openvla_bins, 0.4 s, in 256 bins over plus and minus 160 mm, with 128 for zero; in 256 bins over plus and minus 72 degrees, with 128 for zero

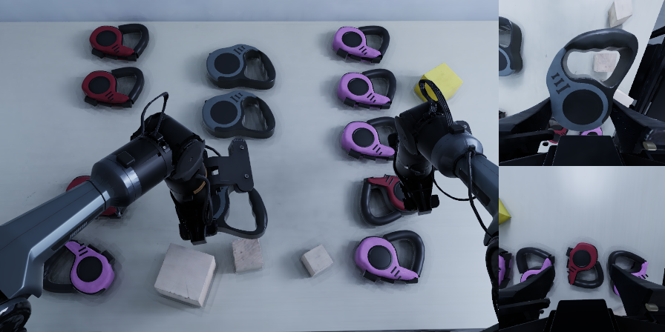R 292 25 822, 24 37 90, 8 91 -40, 99. L -79 63 740, 7 40 91, 16 90 -40, 89. Camera 851, 2 -40 -92

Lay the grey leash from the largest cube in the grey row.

128 128 128 128 128 128 255 143 93 196 127 125 123 124
